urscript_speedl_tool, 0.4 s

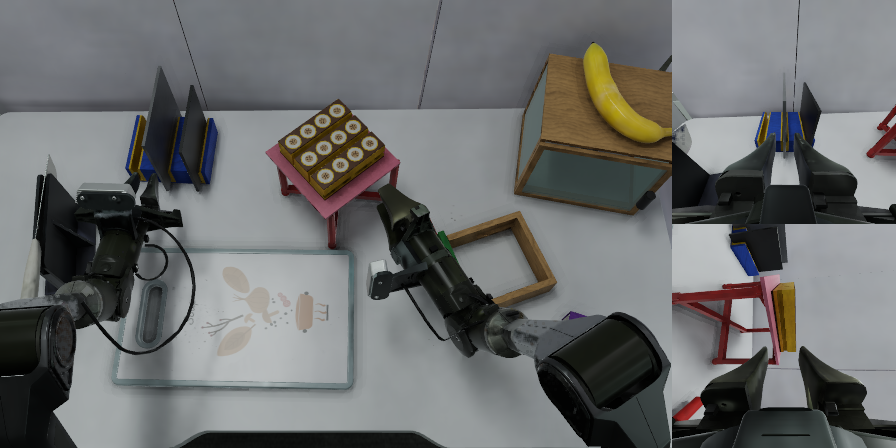R 61 836 413, -47 9 88, 1 -99 10, 37. L -307 875 468, 5 31 95, 100 1 -5, 22. Camera 999, -1 91 41, 100 2 0

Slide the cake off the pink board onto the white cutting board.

speedl(in_tool([0.029, -0.008, -0.009, -0.03, 0.06, -0.09]), a=5) # right
rq_move(161) # right
speedl(in_tool([0.000, 0.000, 0.000, 0.00, 0.00, 0.00]), a=5) # left
rq_move(196) # left
